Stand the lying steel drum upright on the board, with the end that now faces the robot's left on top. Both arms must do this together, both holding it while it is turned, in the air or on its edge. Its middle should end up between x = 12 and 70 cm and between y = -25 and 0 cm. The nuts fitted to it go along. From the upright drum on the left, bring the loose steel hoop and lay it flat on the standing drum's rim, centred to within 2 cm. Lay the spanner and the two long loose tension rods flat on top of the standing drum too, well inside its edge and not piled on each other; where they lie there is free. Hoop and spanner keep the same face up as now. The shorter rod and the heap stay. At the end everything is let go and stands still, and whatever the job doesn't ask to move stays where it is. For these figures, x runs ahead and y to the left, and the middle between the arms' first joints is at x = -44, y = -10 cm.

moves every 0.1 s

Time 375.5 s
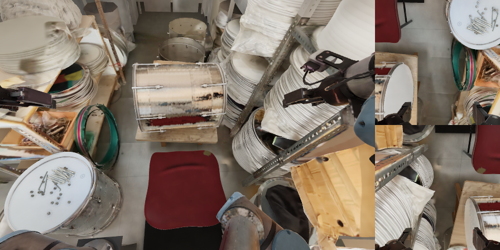C555 R590589333499588547400502493087 L406584319498586550400502492088

R495503501503504503460 L503503502503504503460
R491506503505507505460 L506507504506507505460
R479514506512517512460 L513515509513517512460
R469520509519525518490 L520523513519526518490
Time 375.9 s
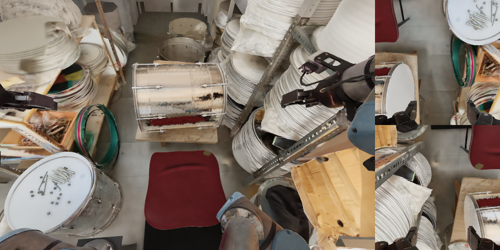C555 R588591334498586551400498500067 L408586320497584555400498498066

R455529513527535526460 L529532518528537525460
R445535516533543532473 L536540522534545531474
R441538517535546534485 L541545525539551535485
R449532513530539530485 L533536519531540528485
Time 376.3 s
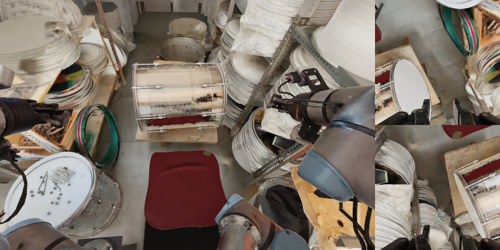C555 R577598338500571570407474527036 L416594326503567574408472529035

R448533512531540531493 L534537518532541529500
R457525508526532526500 L524526512523529521500
R454527509528534527500 L528530514527534524500
R462521506523528523500 L521523510520526519500
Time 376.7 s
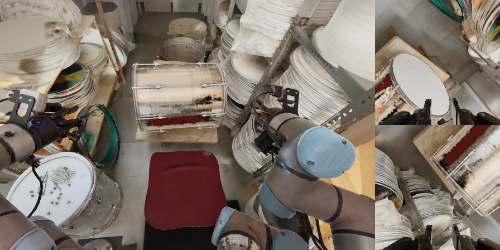C555 R567605341510555583426448543032 L423602330515550585428447544032

R456525508527533526500 L526530513525533523500
R465519505522526521500 L520523509520525518500
R457526507526533525500 L526530513525533523500
R450531508531538530500 L532536515531539528500
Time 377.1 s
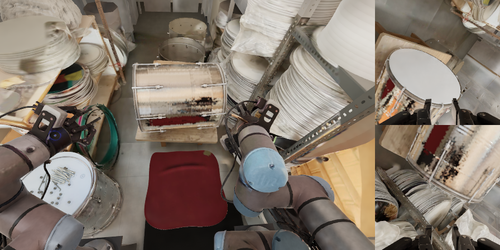C555 R558610344522541588450427547032 L429608333529537588449428547032

R440544512534543533500 L543547518535545532500
R431555514537547535500 L552558519539549535500
R432564514531538529500 L558565516533542530500
R436570514525529522500 L563570512528534524500
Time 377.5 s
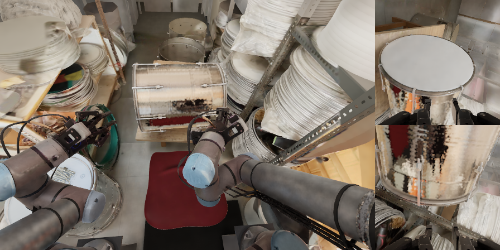C555 R544622348545527585488408536032 L440619338551525582484409537032

R449563511517518513500 L555562507519523516500
R462553509510510508500 L545551503512514509500
R476536506505505504500 L530534501506508505500
R486522504503503502500 L518521500503504502500
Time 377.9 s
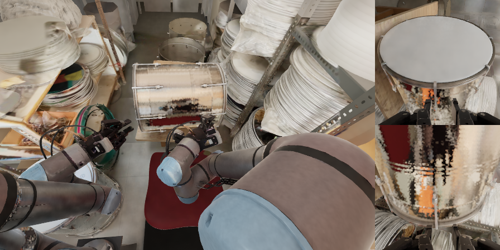C555 R534635351553522582499404527032 L451632340561520576499404526032

R493512502 L510511500
R496506501 L505505500
R498503501 L503503500
L501501500
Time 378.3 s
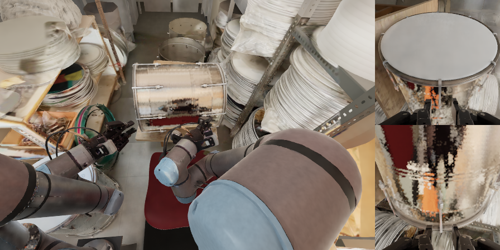C555 R533637351553522582500403526032 L453634340562520576500403526032

hold
hold
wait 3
R504500504 L504501505
R508502509500499499500 L509502509
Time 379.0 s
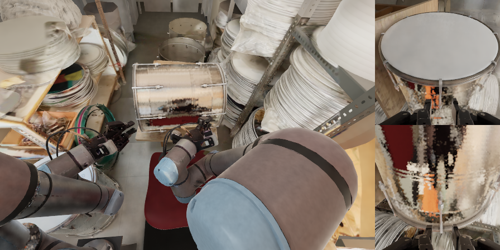C555 R533637352553522582500403525032 L453634340562520576500403525032

R515505520500498498500 L519505520500499499500
R521508529500498497500 L527507529500498499500
R521508530500498497500 L528508531
R520507529500498497500 L527507530
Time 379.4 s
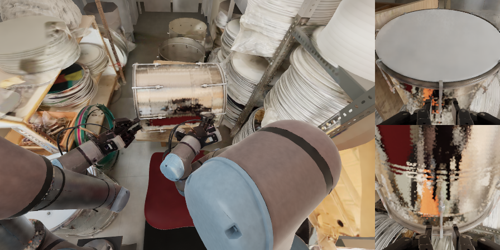C555 R537639357553521583498403525032 L458635346561520577499403526032

R517506524 L523506525
R514505521 L519505521500499499500
R512504517 L515504518
R510504515 L513504515
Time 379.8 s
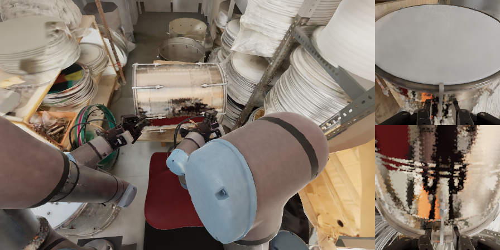C555 R540640362552520583496403525032 L463636351561519577498403525032

R507503511 L509503511
R505502507 L506502507
R503501504 L503501504
R502501503 L502501503
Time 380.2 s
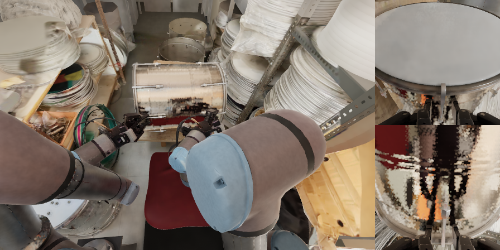C555 R541640364552520583496403525032 L465637353561519577498403525032

hold
hold
R500500501499500500468 L500500500500500500468
R500500500499500500468 L500500500500500500468
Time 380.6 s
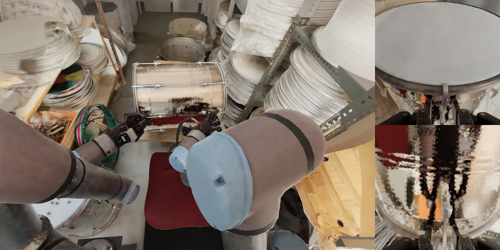C555 R542640365552520583496403525032 L465637353561519577498403526032

R500500500500500500468 L500500499500500500468
hold
R500499499500500500481 L499500499500500500482
R500501500500500500494 L499499500500500500495
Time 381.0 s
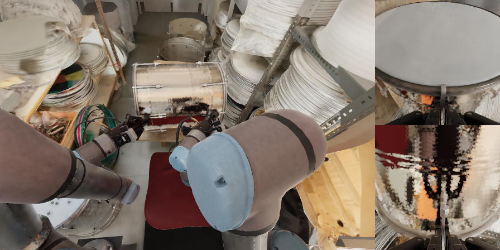C555 R542640365552520583496403525006 L465637353561519577498403526006

R500501499500500500494 L499499500500500500495
R500501500500500500494 L499499500500500500495
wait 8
R500500499 L499497500
R499500499499500501494 L500495500500500501495
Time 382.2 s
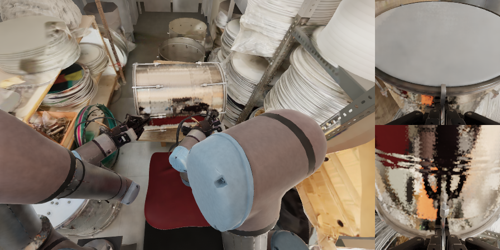C555 R542640365552520583496403525006 L465637353561520577498403526006

R498498499 L501491500499500502495
R498497499497500503494 L502486500498500503495
R497496498497500504494 L503481500498500504495
R496495498496500505494 L504477500497500504495
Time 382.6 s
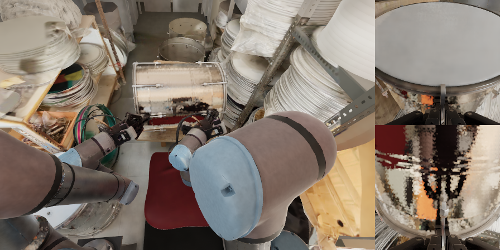C555 R542639365552522583498404527006 L465635353560523577500404528006

R496496498496499505494 L504479500497500504495
R496496498496499505494 L504477499497500504495
R497496499496499505494 L504476499497500505495
R497497499496499505494 L504475500497500505495
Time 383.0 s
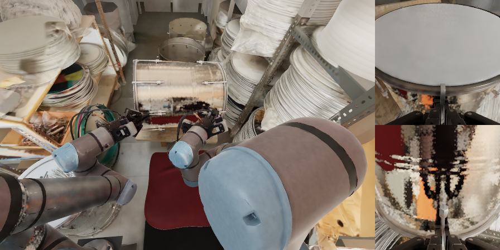C555 R542638364551526582502404529006 L465632353559527576503405531006

R497497499496499506494 L504473500497501505495
R497497499495499506494 L503472501497501506495
R497497499495499507494 L503471501497501506495
R497499500496499506494 L503476501498501505495
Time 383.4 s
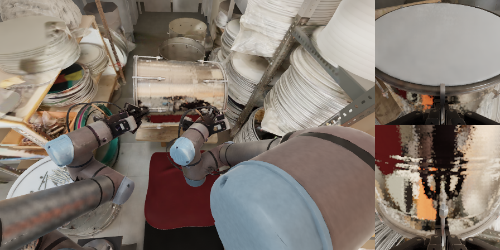C555 R541636364550532581507406533006 L466626353557533575509407535006

R497499500496499506494 L503476501498501505495
R497500499496499506494 L503476501498501505495
R497500499496499506494 L503474502498500506495
R497500499497499505494 L503477502499500505495
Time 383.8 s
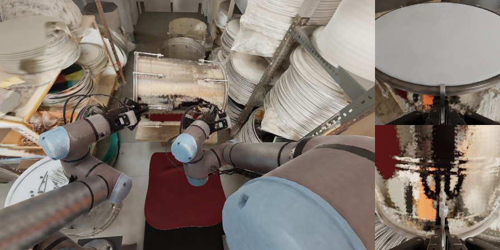C555 R541636364548536580511407535006 L466622354556538574513408537006

R496501499497499506494 L504477502499500505495
R495501499497499506494 L505476503499500505495
R495501499496499507494 L505475503499501506495
R494501499496500507494 L506474504498501507495
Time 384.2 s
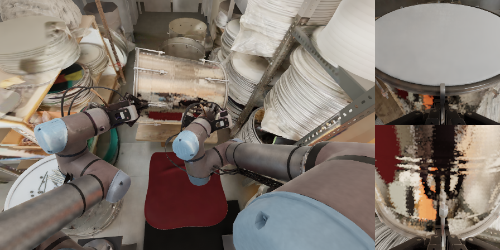C555 R541635364546540579516408537006 L466616354553542573518410539006

R493501499496500508494 L506473504498501507495
R493501499496500508494 L506474503498501507495
R492501500496499508494 L505473504498501507495
R491501500497499509494 L505473504498501507495
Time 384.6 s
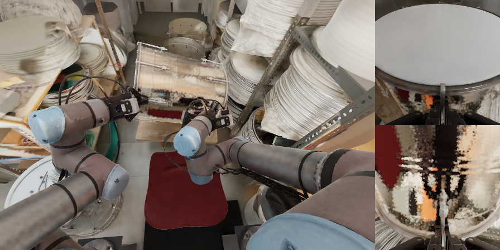C555 R540635364544545578522411540006 L467611355550547572524412541006

R491502500497499508494 L504475503498501507495
R490502500497500509494 L503474504498502507495
R489503500497500509494 L503474505498502508495
R489503500497500508494 L502476505498502507495
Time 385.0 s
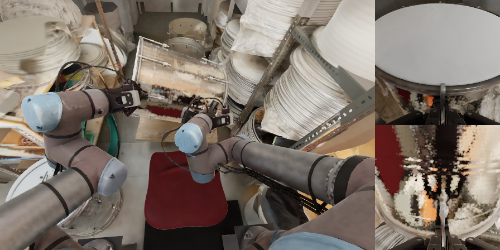C555 R539635364541550577528413541006 L467606356548552571530415543006

R488503500497501509494 L501476506498503508495
R486504499497501509494 L501476507499503508495
R487504499498501508494 L501479507499503507495
R485504498498502509494 L500478508499503508495
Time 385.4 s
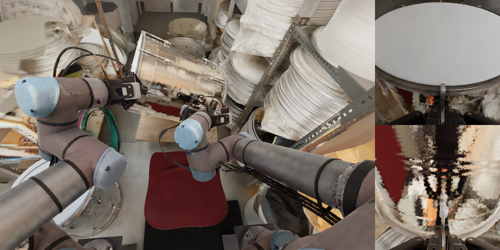C555 R536636364538554575534416543006 L467602358546557569536418544006

R483504498498503509494 L499478509499504508495
R484504498498502508494 L500481508499503507495
R482505497498503509494 L499481508499504508495
R480505496498503509494 L499481509499505508495
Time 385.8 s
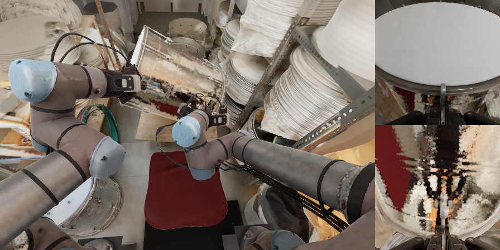C555 R533637364537558573541420543006 L467597360543560567543421544006

R483505497499503508494 L499485508499504507495
R480505496499503508494 L498484508499505508495
R479506496499504509494 L498484508499505508495
R481505496499503508494 L499486507500504507495
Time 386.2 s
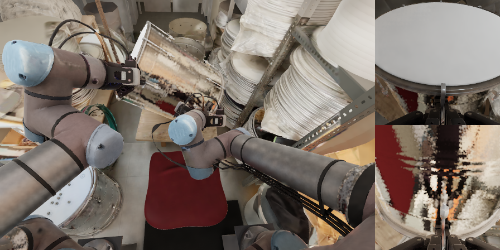C555 R529638363535561571548423542006 L466594362541564565550424543006

R479506496499504508494 L498486507500505507495
R478506496499504509494 L497487507500505508495
R479506496500504508494 L497488507500505507495
R477506496500504508494 L497489508499506507495
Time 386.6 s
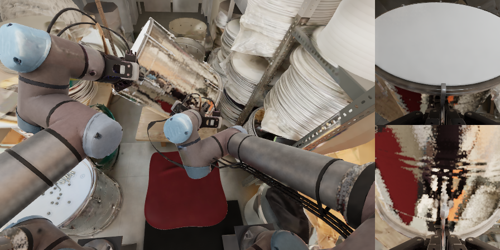C555 R526639363534563570554426541006 L465591363540566564555427541006

R476507496500504508494 L496489509499506507495
R476507496500505508494 L495489509499506507495
R474507497500505508494 L494490509500506508495
R474508497500505508494 L494491509500507507495
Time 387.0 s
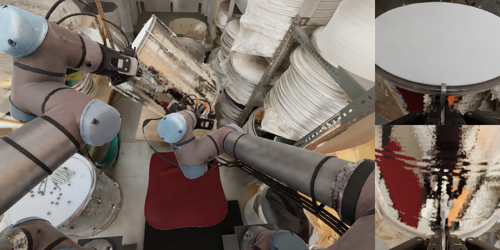C555 R520641362533565568561430538006 L463589366538569561562432539006

R474508497500505508494 L494492509500507507495
R477507498500505507494 L495494508500506506495
R477507497500505506494 L495494507500506506495
R477507497501505506494 L495495507501506506495
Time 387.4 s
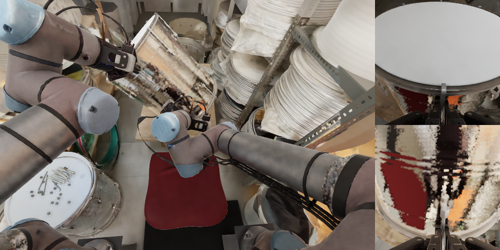C555 R515642361532567567566434535006 L462587368537571559568435535006

R476507497501505506494 L494495507501506506495
R476506498501505506494 L494495507501506506495
R475506498501505506494 L493495507501506506495
R475506498501505506494 L493496506501506506495
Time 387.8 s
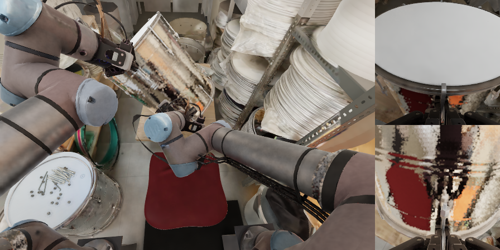C555 R510644361532568566571437532006 L460586369536573558572439532006

R475507498501505507494 L494497506501506506495
R475507498501505507494 L494497505501506506495
R475507498501505507494 L494498505501506506495
R474507498502506506494 L494498505501506506495
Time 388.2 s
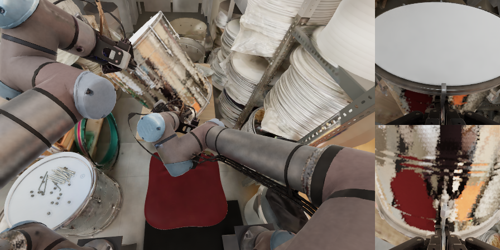C555 R505646360531570565575440528006 L458586370535574558576442528006

R474506498502506506494 L493498505501506506495
R471507497502506507494 L493498506501507506495
R465508498502508508494 L491498507501508507495
R466508498502507508494 L492498507501508507495
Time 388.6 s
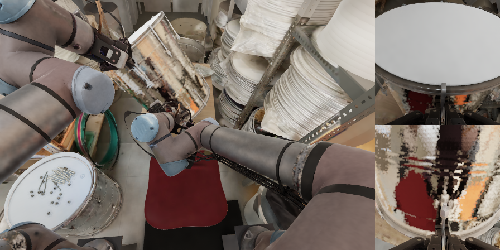C555 R500647360531571564579444524006 L456585372535575557580445524006

R468506499502507507494 L493499506501508506495
R471506499502506506494 L493499505501507506495
R477504500502505505494 L495500504501506505495
R478504500502505505494 L495500504501506505495
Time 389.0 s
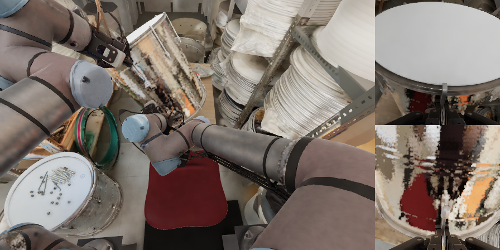C555 R494650359531572563583447519006 L455585373534576556583448520006

R478503501503505505494 L494500505501507506495
R477504501503506506494 L494500505501508506495
R476505501503506506494 L494500505501507506495
R479504501503505505494 L495500504501506505495
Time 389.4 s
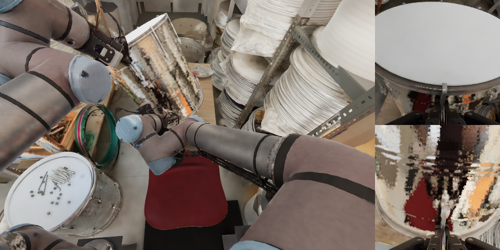C555 R489651359531572562586451514006 L453584374534576555586451515006

R478505500503505505494 L495501503502507506495
R478505500503506506494 L494501503502509507495
R477506499503506506494 L495501502502509507495
R476507499503507506494 L495502501502508507495
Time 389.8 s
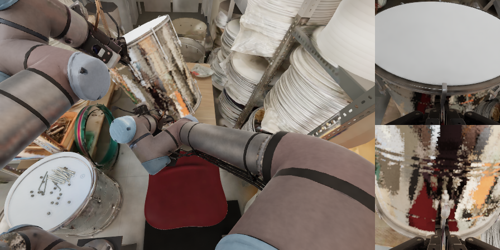C555 R484653359531572562588454510006 L452585374533577554589455510006

R476508499503507506494 L495503500502507507495
R481506500503505505494 L497503500502505505495
R482507499503505505494 L499504498502505505495
R482508499504505506494 L500505497503506506495
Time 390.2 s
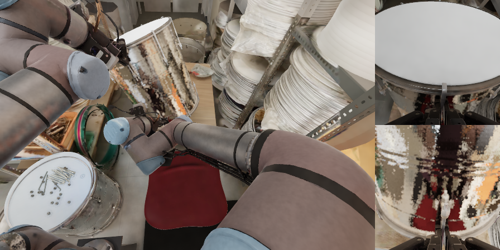C555 R479655359531572562591458504006 L451585374532578554591460504006

R481509499504506507494 L501505496503506507495
R479511499504507507494 L503506495503507507495
R483509499504505506494 L502505495503506506495
R483510498504506507494 L505507493503506507495
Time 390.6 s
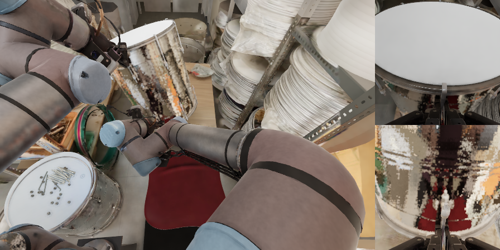C555 R475658358530572562593463499006 L452586373531578554593465498006

R484511497505506507494 L507508490504507507495
R484513497505507508494 L509508488504507508495
R486512497505506508494 L508508489504506507495
R488512496505506507494 L510509487504506507495
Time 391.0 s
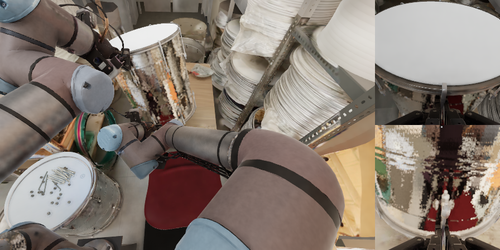C555 R471662357529572563595468493006 L453588371529578555595470492006

R490511496505506507494 L511510486504506507495
R491512495506506507494 L513511484504506507495
R493512494506506507494 L514512482505506507495
R494510494506505506494 L513510484504505506495
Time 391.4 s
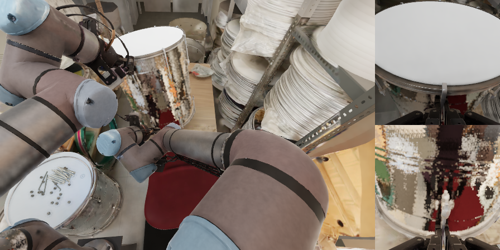C555 R469665356528572564596474487006 L456591367527578557596476486006

R496510495505504506494 L513511484504504506495
R497510495505503506494 L513511484504503506495
R497511496505503506494 L514512484504503506495
R498511496506503506494 L514512483504503506495
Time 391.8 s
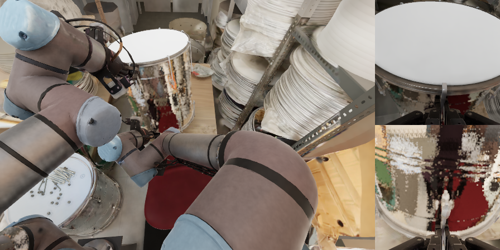C555 R468669354527571565596479484006 L459593363525577559597481483006

R498512496506503506494 L514512483504503506495
R499512496506503506494 L514512483504502506495
R499512497506502506494 L515513484504502506495
R500511497506502506494 L515513484504502505495
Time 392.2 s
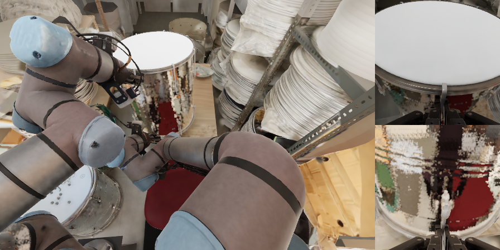C555 R468672353525570567597484481006 L463596359523576561597487480006

R500511497505502505494 L514513485504501505495
R501510498505501505494 L514513486504501505495
R501509498504501504494 L512512488503501504495
R501508499504501504494 L511512489503501504495
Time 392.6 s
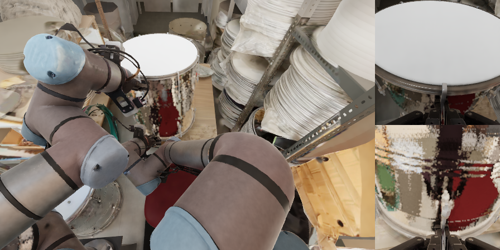C555 R468676352522568569597489479006 L466599356520575563597491479006

R501507499504501504494 L510512490503501504495
R501507499504501503494 L509511491502500503495
R500506499504501503494 L508510492502500503495
R500505499503501503494 L507509493502500503495
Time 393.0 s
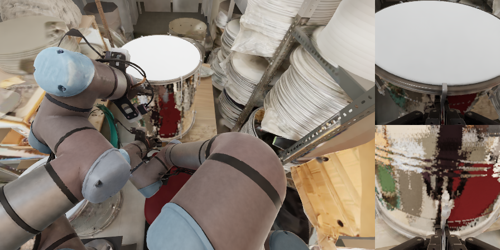C555 R468678352521567571597492478006 L468601354519574565597494478006

R500505499503500503494 L507508493502500503495
R500504499503500502494 L506507494502500503495
R500504499503500502494 L505506495
R500504499503500502494 L504505495
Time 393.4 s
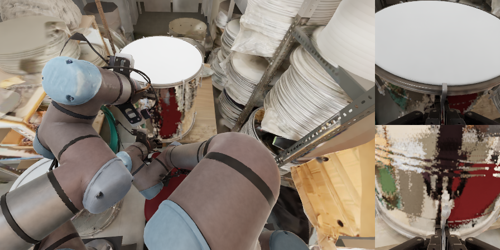C555 R468679352520567572597495478006 L470603352517573566597497478006

R500503500 L504505496
R501503500 L504504496501500502495
R501503500 L504504497
R500503499501500501494 L504504497
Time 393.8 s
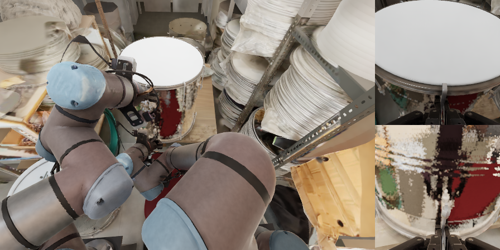C555 R468680352519566573597496478006 L471604352517573566598498478006

R500503499 L503504497
R500503499501500501494 L503505497
R500503499 L503505498501500501495
R500503499 L503505498
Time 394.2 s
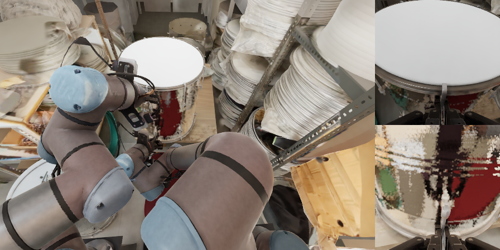C555 R468681352519565573597497478006 L471604351516572567598499478006

R500502499501500501494 L504505497
R500502499 L504506497
R500502499501500501494 L505506496500501501495
L505506496
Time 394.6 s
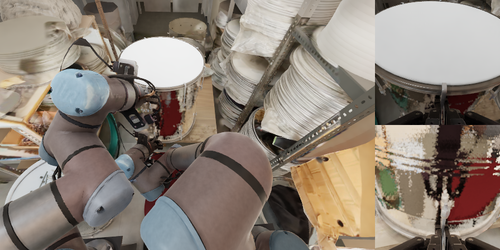C555 R469681352518565574597498478006 L471604351515571568598499479006

R500501498 L506506496
R500501498501500501494 L506505495499501502495
L506505496
R499500499 L505505496
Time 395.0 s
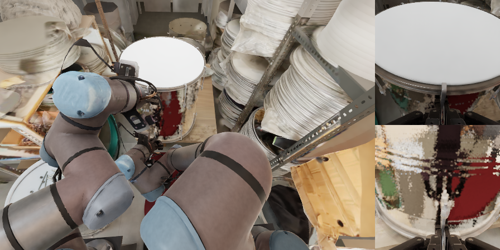C555 R469681352518565574597498478006 L472604351515571569598500479006

L504505497
R499499499 L504504497
L504504497
L504504497
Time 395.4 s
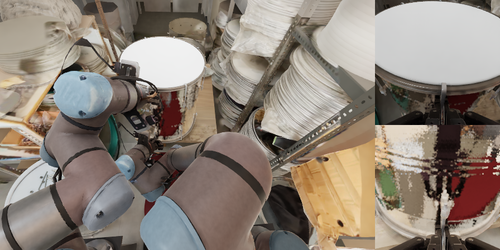C555 R469681352518565574597498477006 L472604350514571569598501479006

L504504498
L503504498
L503504498
L503504498
L503504498
L503504498
R499499499500500501518 L503504498499501500519
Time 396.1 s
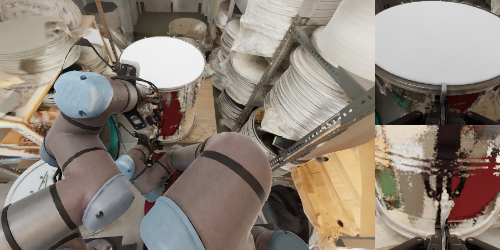C555 R469681352518565574597498477006 L472604350514571569598501479006

R499500499500500501518 L503504498499501500519
R499500499500500501518 L503504498499501500519
R499499499500500501518 L503504498499501500519
R499499499501500500510 L501502499500501500508
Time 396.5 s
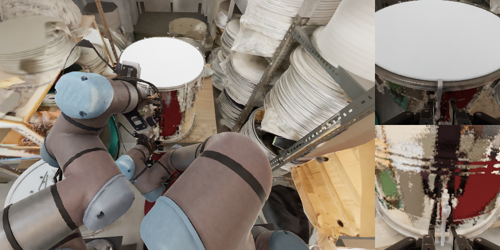C555 R469681352518565574597499477024 L473605350515572568598501478025

hold
hold
hold
hold
